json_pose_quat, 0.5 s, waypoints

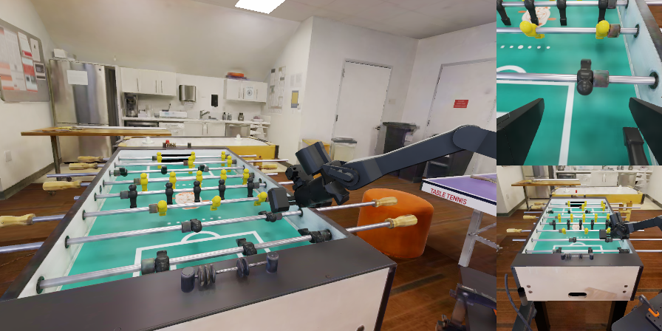R 619 -72 158, 73 -35 -59, -46 -89 -4, 79. Camera 338 507 431, 58 -78 -25, -79 -61 6
{"arm": {"position": [0.619, -0.072, 0.158], "rotation": [0.091, 0.865, -0.219, 0.443], "gripper": 0.079}}

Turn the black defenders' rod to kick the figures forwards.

{"arm": {"position": [0.600, -0.066, 0.191], "rotation": [0.095, 0.865, -0.221, 0.441], "gripper": 0.086}}
